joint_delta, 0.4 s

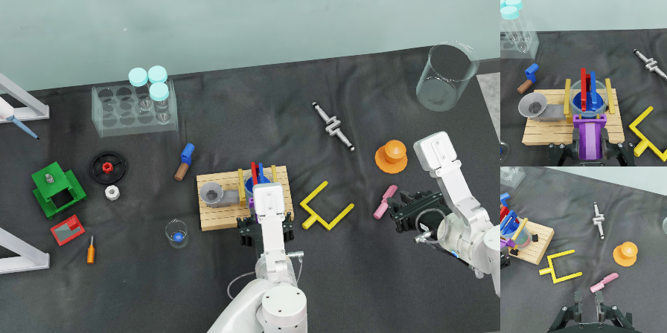R joints 49 75 -65 -125 95 35 -31, 444 -209 173, 66 26 -71, 37 -93 0, 17. L joints -11 3 47 -101 -46 34 65, 476 5 88, 84 1 -55, 2 -100 0, 27. Camera 86 69 1083, 44 -5 -90, -11 -99 0

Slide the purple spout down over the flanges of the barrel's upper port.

L501503504514506487489473
